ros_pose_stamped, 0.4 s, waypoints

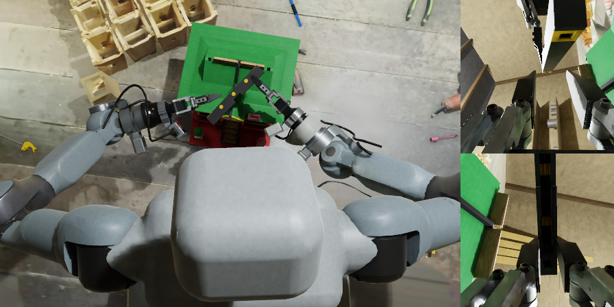R 402 -56 355, 71 70 12, -26 9 96, 16. L 365 42 341, 21 -97 11, 26 -5 -96, 29. Camera 13 18 1544, 17 -1 -99, -3 -100 0
right_pose: {position: {x: 0.4021, y: -0.0555, z: 0.3553}, orientation: {x: 0.178, y: 0.638, z: 0.650, w: 0.374}}
right_gripper: {position: 0.0157}
left_pose: {position: {x: 0.3649, y: 0.0417, z: 0.3411}, orientation: {x: 0.011, y: 0.666, z: -0.726, w: 0.172}}
left_gripper: {position: 0.0287}

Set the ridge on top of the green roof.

right_pose: {position: {x: 0.4058, y: -0.0490, z: 0.3560}, orientation: {x: 0.189, y: 0.624, z: 0.658, w: 0.377}}
right_gripper: {position: 0.0000}
left_pose: {position: {x: 0.3647, y: 0.0416, z: 0.3411}, orientation: {x: 0.011, y: 0.666, z: -0.726, w: 0.172}}
left_gripper: {position: 0.0297}
